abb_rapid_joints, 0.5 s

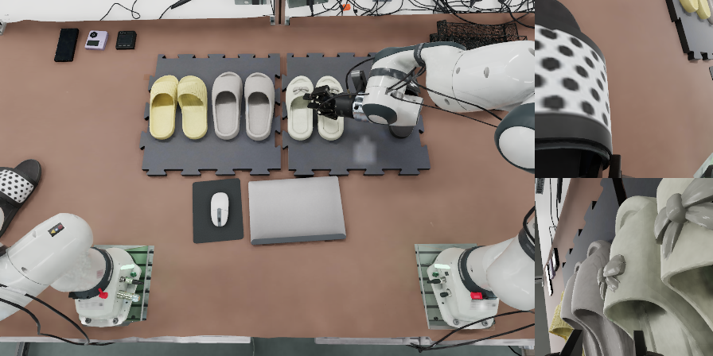R joints 28 28 6 -120 134 146 -67, 538 -95 115, 42 78 -47, -23 -41 -88, 41. L joints 45 43 33 -106 -38 85 108, 212 890 73, 16 -79 -60, -27 -62 74, 9. Camera -44 24 1036, 32 2 -95, 0 -100 -2
T_ROB_R: MoveAbsJ [28.3,27.9,6.1,-120.4,134.1,145.5,-67.0], vmax, fine, tool0;
T_ROB_R: g_MoveTo 41.0;
T_ROB_L: MoveAbsJ [44.6,42.6,33.2,-105.8,-37.9,85.3,107.5], vmax, fine, tool0;
T_ROB_L: g_MoveTo 9.0;

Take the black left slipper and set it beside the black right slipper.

T_ROB_R: MoveAbsJ [24.5,23.1,6.4,-123.3,104.7,138.8,-53.7], vmax, fine, tool0;
T_ROB_R: g_MoveTo 58.1;
T_ROB_L: MoveAbsJ [44.1,38.0,34.1,-106.5,-35.8,82.6,105.7], vmax, fine, tool0;
T_ROB_L: g_MoveTo 0.0;
